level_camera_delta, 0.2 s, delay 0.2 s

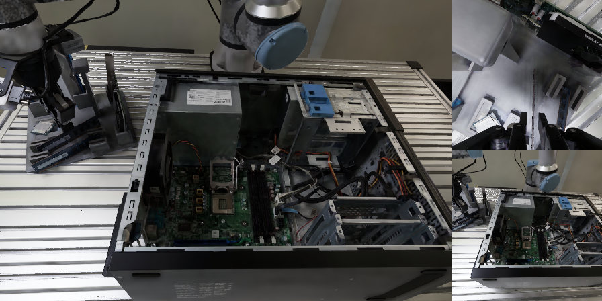R -301 410 404, 0 100 0, 76 0 -65, 17. Camera 469, 5 76 65, 100 -7 0

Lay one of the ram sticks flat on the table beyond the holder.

R502516499500500500501
